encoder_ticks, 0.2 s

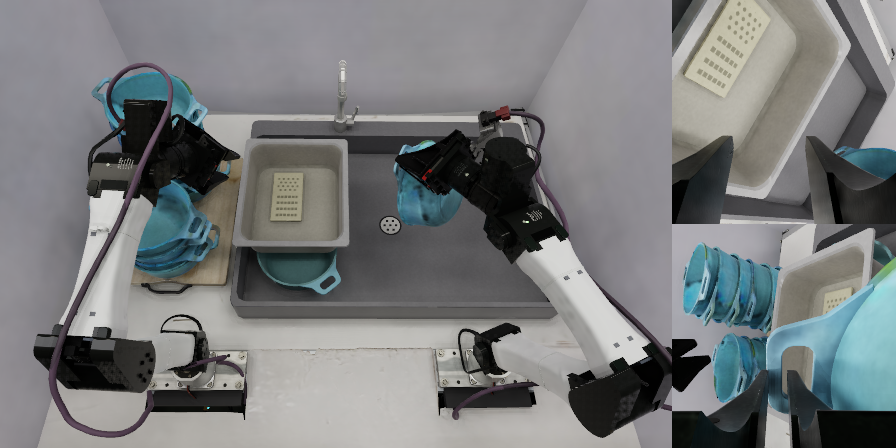R joints 21 58 56 -11 -12 61, 300 -112 351, 80 55 -23, 12 -53 -84, 12. L joints -3 71 83 -55 11 -55, 315 225 322, 69 -23 -69, 49 -54 68, 47. Camera -190 30 975, 50 -2 -87, -1 -100 2
2284,2708,2689,1918,1909,2741,12,2010,2850,2988,1423,2179,1422,47

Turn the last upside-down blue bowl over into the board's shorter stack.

2302,2710,2655,2115,1865,2818,0,1957,2895,3034,1398,2229,1352,47
